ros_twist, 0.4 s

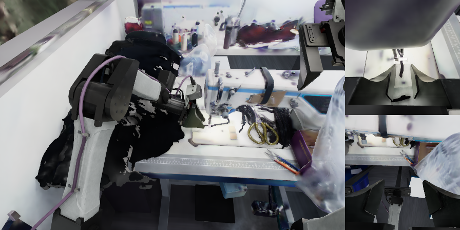R 273 -273 304, 44 1 -90, 1 -100 -1, 87. L 414 -47 26, -8 -95 -31, -100 8 2, 32. Camera -80 6 550, 70 8 -71, 8 -100 -4

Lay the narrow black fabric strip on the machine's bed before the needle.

right_twist: {linear: {x: 0.000, y: 0.000, z: 0.000}, angular: {x: 0.00, y: 0.00, z: 0.00}}
right_gripper: {position: 0.087}
left_twist: {linear: {x: 0.001, y: -0.001, z: 0.000}, angular: {x: 0.01, y: 0.01, z: 0.01}}
left_gripper: {position: 0.002}
